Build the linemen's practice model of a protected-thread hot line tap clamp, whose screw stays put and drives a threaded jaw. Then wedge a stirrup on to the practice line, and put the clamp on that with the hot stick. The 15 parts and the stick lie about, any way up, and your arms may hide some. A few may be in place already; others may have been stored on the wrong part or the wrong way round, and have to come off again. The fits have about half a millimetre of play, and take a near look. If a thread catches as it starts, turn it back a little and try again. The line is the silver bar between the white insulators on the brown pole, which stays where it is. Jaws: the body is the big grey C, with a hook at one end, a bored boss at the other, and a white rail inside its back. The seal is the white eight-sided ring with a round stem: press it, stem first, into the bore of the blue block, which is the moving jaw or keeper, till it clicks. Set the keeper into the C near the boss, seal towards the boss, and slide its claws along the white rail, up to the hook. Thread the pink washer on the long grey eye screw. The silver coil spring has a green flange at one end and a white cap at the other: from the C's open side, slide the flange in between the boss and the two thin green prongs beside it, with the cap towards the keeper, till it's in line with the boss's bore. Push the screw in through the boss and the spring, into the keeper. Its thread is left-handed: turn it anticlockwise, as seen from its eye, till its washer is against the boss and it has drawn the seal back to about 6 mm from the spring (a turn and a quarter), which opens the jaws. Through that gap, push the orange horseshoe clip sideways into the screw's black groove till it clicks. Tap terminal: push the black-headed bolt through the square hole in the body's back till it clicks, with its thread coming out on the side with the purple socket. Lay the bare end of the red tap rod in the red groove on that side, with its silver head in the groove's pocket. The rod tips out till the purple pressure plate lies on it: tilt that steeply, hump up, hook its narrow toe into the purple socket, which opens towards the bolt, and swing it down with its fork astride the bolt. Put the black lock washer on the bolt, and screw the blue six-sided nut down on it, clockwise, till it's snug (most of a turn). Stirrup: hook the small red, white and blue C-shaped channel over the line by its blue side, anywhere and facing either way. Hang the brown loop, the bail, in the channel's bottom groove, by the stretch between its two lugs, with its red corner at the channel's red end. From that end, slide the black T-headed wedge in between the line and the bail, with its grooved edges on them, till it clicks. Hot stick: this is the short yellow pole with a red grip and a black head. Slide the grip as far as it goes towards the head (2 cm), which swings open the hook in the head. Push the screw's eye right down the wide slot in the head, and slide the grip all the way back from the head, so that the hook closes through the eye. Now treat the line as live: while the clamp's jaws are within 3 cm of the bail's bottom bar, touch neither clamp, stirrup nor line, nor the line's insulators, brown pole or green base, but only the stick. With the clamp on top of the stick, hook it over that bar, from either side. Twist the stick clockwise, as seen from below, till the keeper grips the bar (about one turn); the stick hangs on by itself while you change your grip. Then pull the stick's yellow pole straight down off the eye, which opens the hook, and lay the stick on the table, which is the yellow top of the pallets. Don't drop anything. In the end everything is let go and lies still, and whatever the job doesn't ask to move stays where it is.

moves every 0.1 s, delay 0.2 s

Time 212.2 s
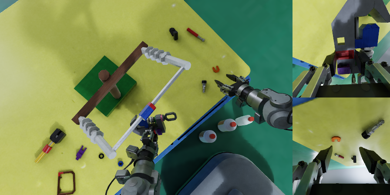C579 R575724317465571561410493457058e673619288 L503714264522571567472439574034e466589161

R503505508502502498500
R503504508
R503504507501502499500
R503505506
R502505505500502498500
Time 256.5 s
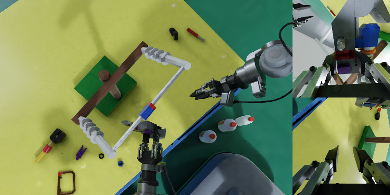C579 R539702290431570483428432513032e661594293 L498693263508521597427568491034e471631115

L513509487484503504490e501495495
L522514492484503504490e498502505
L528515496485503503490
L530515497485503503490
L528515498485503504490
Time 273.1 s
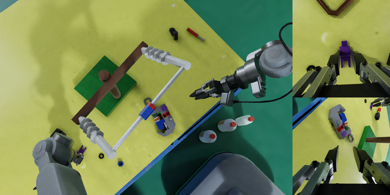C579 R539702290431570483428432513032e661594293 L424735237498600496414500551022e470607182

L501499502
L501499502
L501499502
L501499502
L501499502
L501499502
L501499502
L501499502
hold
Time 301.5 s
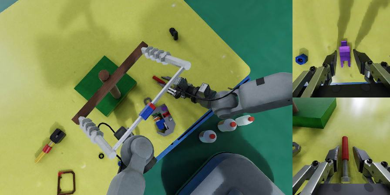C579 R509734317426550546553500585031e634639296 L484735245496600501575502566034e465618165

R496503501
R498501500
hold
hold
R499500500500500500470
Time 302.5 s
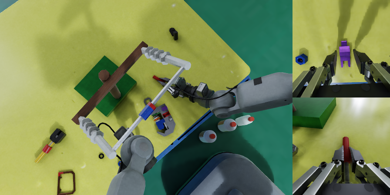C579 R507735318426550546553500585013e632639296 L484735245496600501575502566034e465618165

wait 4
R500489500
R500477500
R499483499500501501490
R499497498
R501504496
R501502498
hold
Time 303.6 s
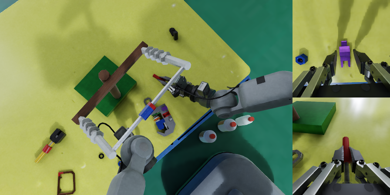C579 R507730318427549547554500584013e634637297 L484735245496600501575502566034e465618165

hold
R500504499
R500507499
R500506499501500500490
R500506499
R500507499501499501490
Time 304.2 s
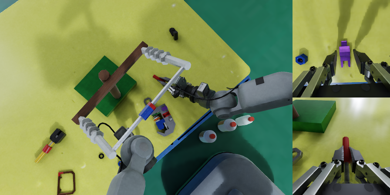C579 R507731317427549547554500584013e633638296 L484735245496600501575502566034e465618165

R501506500
R502507500
R500506499
R499505499
R500503499
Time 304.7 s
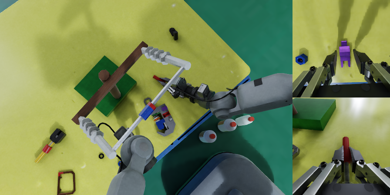C579 R508734317426548547554500584013e633640296 L484735245496600501575502566034e465618165

hold
hold
R500501499500500500514
R500501499500500500514
R500501499500500500511
hold
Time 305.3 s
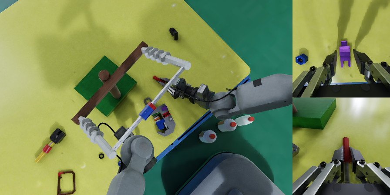C579 R508735317426548547554500584018e632640296 L484735245496600501575502566034e465618165

hold
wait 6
R506495496
R513489492
R522482486499500499506
R526477482499500499506
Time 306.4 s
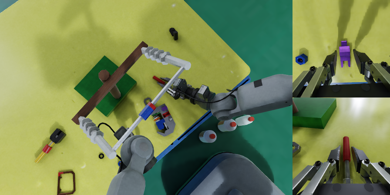C579 R509734316426548547554500584025e634639296 L484735245496600501575502566034e465618165

R517482486498500499517
R508491491498500499515
R502494498499501500510e507500499
R502498500e505502498
hold
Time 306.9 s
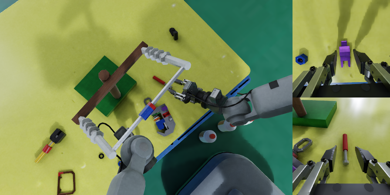C579 R518727311427550547554500584042e642634296 L484735245496600501575502566034e465618165

hold
hold
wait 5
R497502502500499500486
R494504504500499500486
R490508508501500500491
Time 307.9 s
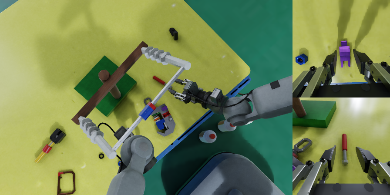C579 R518727311427550547555501584042e643635296 L484735245496600501575502566034e465618165

R487510507
R488512508
R489510509
R493507506
R494506505
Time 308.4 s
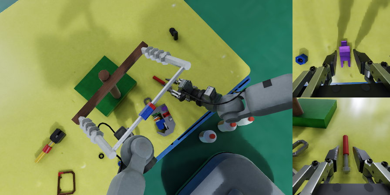C579 R513731314427550547554500584031e638637296 L484735245496600501575502566034e465618165

R493506504
R493505504
R494505504
R496504503
R496504503
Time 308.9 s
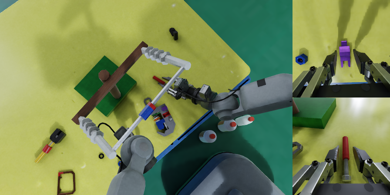C579 R510733316427550547554500584031e635639296 L484735245496600501575502566034e465618165

R495504503
R495504502
R497503501
R498502500e502504498
hold
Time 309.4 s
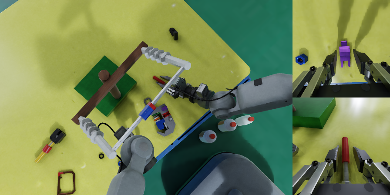C579 R508735317427550547554500584031e633640295 L484735245496600501575502566034e465618165

hold
hold
hold
hold
R501500501500500500469
R501500500500500500469
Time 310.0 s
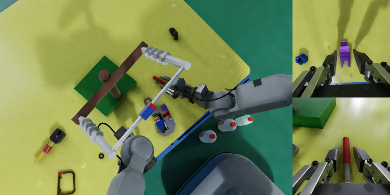C579 R507735317427550547554500584031e633641295 L484735245496600501575502566034e465618165

R500500500500500500480
R500500500500500500488
R500500500500500500488
R500500500500500500488
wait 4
R500493500
R500486500
R509480499500507500490
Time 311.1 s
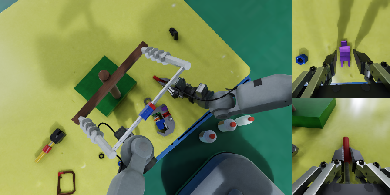C579 R508735317427550547554500584013e634641295 L484735245496600501575502566034e465618165

R519478498499514500490
R521486491498516501490
R521493491499516501490
R522501490499516500490e499517493
R521500491499516501490e498519492
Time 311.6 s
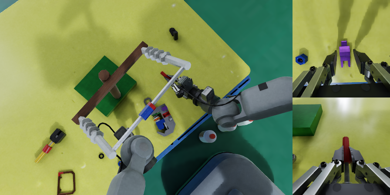C579 R517727319439550562571499571013e636640295 L484735245496600501575502566034e465618165

R522500492499516501490
R522500492499516501490
R521500492499516501490
R521501493499516500490
R521502494500516500490
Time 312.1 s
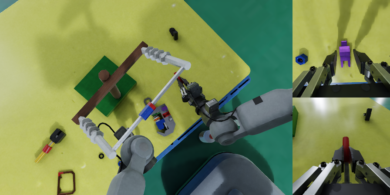C579 R530727317461550577589500545013e634649291 L484735245496600501575502566034e465618165

R521502494500516501490e520555461
R523504495499516501490e544591420
R536511496497521500490e541601385
R543513498497524500490e521583382
R548516499497525499490e503560390
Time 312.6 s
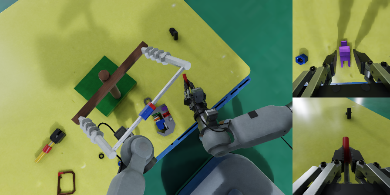C579 R538725315480548586597500522013e637669275 L484735245496600501575502566034e465618165

R542518497496521499490
R526510497497516500490
R518505498499512500490e485512457
R511505497499506500490
R509505498499505500490
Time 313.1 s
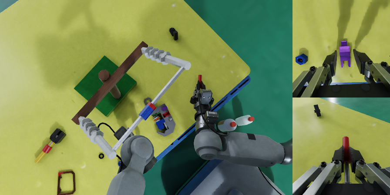C579 R554728314510549586599500489013e637693234 L484735245496600501575502566034e465618165

R508502499500506500490e490503481
R507502498499506501490e489504479
R508504497499506500490
R508502499500505500490
R507503498499505500490
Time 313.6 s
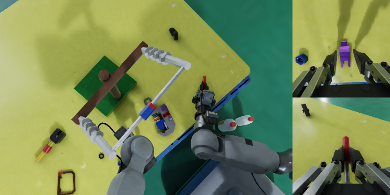C579 R559730314519550585598500478013e632695223 L484735245496600501575502566034e465618165

R507501498500504500490
R503502498
R501502499
hold
hold
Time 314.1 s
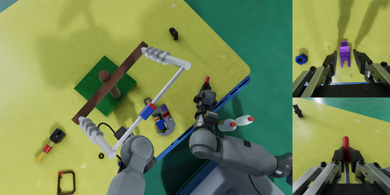C579 R561731313524550584596500473013e630696220 L484735245496600501575502566034e465618165

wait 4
R500503500500500499490
R500506500501500497490
R500505500
R499506499500499498490
R499506500501499497490e495500493
R498505500e495500492
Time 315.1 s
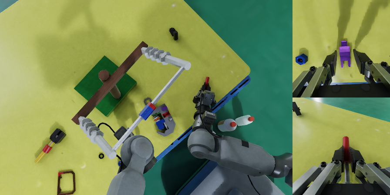C579 R562732313525548584596497472013e629696219 L484735245496600501575502566034e465618165

R500508498
R501506500
R501504500
R500502500
hold
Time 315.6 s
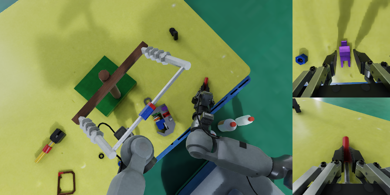C579 R561735313526547584596496473013e628696218 L484735245496600501575502566034e465618165

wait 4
R500501499500500500514
R500501499500500500514
R500501499500500500511
hold
hold
hold
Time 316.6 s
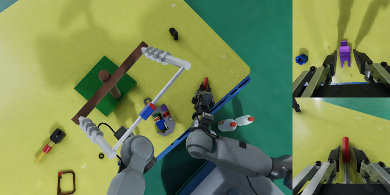C579 R561735313526547584596495473025e627696217 L484735245496600501575502566034e465618165

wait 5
R498494492 L500490500
R495488484 L500480500
R492486481 L500474502
R493486481 L501473503
R498493489 L501484502e499501493
R501498497 L500493503e500505495
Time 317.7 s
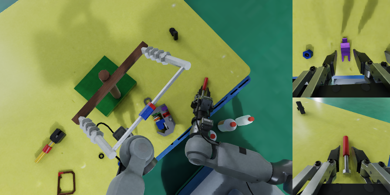C579 R559731307525546585596496474025e627696214 L485728244496600501575502567034e464615163

L502500501
hold
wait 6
L503500497505500504500
L505501494510500509500
L512502490512501509508
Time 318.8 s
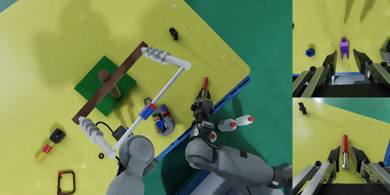C579 R559730305525547585596496474025e626696211 L484725245494600503575502567034e464616161

L514503488511502509508
L513504488511501509509
L514504488511501509505e501516480
L514504486510501509507e502518482
L515504488511501508505
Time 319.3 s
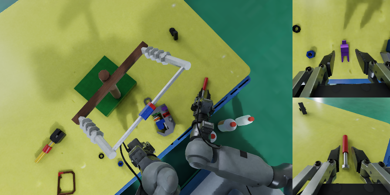C579 R559730305525547585596496474025e626696211 L486724243475593525574502567043e463619151

L513504489511501509506
L512506485510500509500
L513507486510500509500
L512507486509501508500
L511508490505501504500
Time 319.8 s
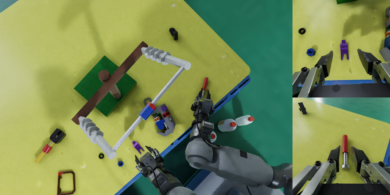C579 R559730305525547585596496474025e626696211 L489724240458578545574501567051e464627145

L505509494502500502500
L500507500503500503500
L498509499503500503500
L499511498503500503500
L499509498502500502500
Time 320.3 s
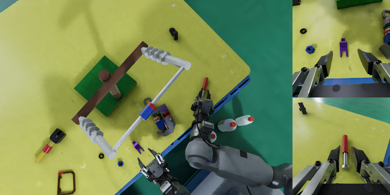C579 R559730305525547585596496474025e626696211 L491726238452570553574500567052e465632146

L501507497
L500503499e501504497
Le501504497
hold
hold
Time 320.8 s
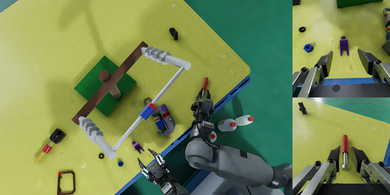C579 R559730305525547585596496474025e627696211 L491729237450567555574500567052e466635146

hold
R513490505500500500500
R525480509
R531476511
R530475511
R518485506e514498493
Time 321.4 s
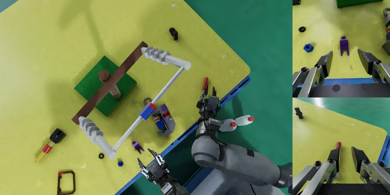C579 R565724308525546585596495474025e631696211 L491729237450567555574500567052e466635146

R505495501e504499492
R499502498
hold
R499501499
R498501499
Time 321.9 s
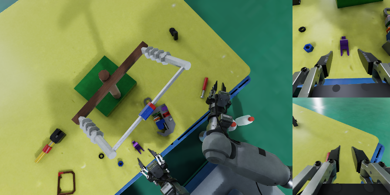C579 R572719310525546585596496474025e637695210 L491729237450567555574500567052e466635146

R498501499
R499501499
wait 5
R502501501501499500500e504500500
R510500505502499497500e508499501
R523498511505500492500e514498504
R533495517507501488500e519497506
R542494520509500484500e526496508
R549490524511499481500e533493509
R555486526512499477500e538490511
